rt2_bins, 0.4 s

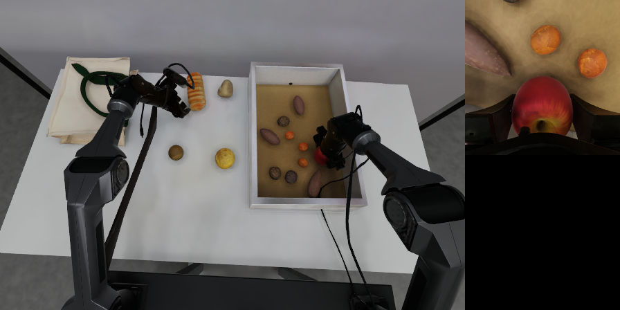R 449 -244 34, 2 -15 -99, 93 36 -3, 66. L 596 251 56, 35 -36 -87, 71 70 0, 50. Camera 160 47 758, 35 2 -94, 6 -100 0

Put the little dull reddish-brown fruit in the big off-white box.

0 128 128 128 128 129 128 37 128 128 128 128 128 128 127
